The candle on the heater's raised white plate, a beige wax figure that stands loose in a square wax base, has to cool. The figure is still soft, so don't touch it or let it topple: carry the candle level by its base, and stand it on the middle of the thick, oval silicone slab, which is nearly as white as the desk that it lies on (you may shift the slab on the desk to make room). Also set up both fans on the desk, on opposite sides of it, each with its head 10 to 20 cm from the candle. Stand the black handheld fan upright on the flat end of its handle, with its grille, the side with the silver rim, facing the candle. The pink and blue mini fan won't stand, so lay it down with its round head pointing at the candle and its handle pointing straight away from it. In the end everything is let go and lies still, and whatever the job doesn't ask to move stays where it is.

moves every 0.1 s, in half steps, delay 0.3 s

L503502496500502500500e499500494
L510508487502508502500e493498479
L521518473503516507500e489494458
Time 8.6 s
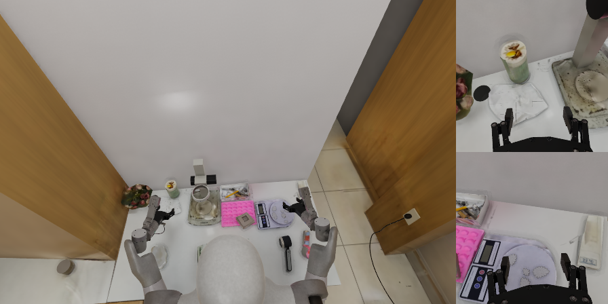C551 R573777387473557577595502532071e573771265 L410776377514557581598503481071e430772259

L531528456503522509500e482490436
L544534442503528509500e476482421
L558536428503534509500e472472408
L570534416505540505500e469462400
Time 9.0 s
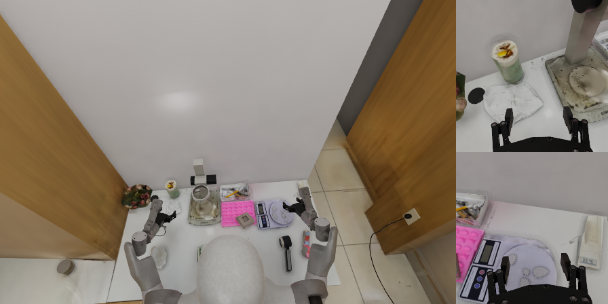C551 R573777387473557577595502532071e573771265 L414778374519556581596506473071e429771254

L582528404506542501500e466450395
L588520393507542497500e464438397
L596508384508544491500e463426401
L596496380506542485500e464418411
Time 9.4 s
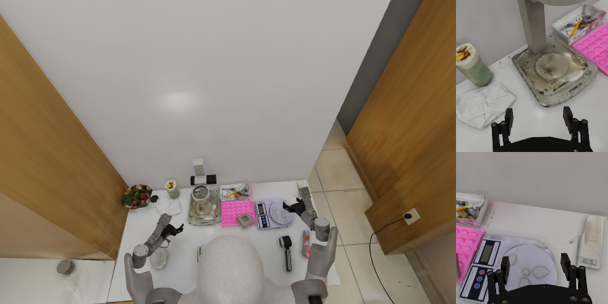C551 R573777387473557577595502532071e573771265 L425782362535553577587511452071e424767238

L594482379507538481500e464412421
L587470384508532477500e466408432
L576462393506526475500e468410446
L564458407504522474500e470416459
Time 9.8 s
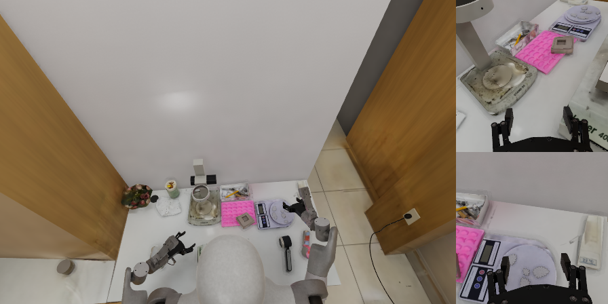C551 R573777387473557577595502532071e573771265 L446781338564542565567510427071e416751218

L551456423504516476500e474426472
L538460439503510480500e479438480
L527468456501508484500e486454488
L517482472500504490500e491474494
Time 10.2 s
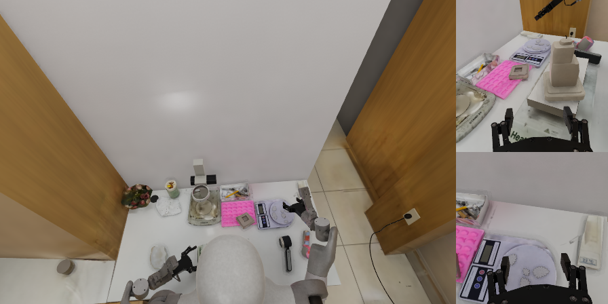C551 R573777387473557577595502532071e573771265 L460773320579526555556505417071e410735208

L508492487e496488497
L503498496
hold
hold
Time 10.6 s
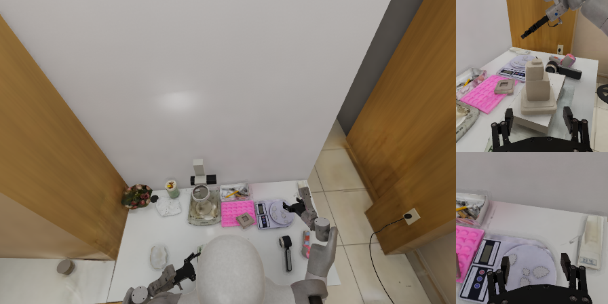C551 R573777387473557577595502532071e573771265 L465767311585516551552500414071e407726205

hold
L511508506
L522516512498500502500
L532522517497500504500
L537522520499502504500
L541516523
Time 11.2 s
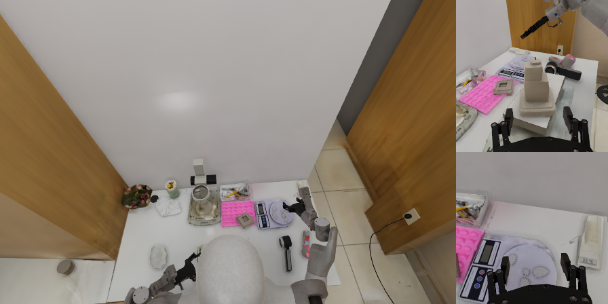C551 R573777387473557577595502532071e573771265 L467768311585516551552500414071e407727205

L539514522
L535512522
L531508519
L526506516
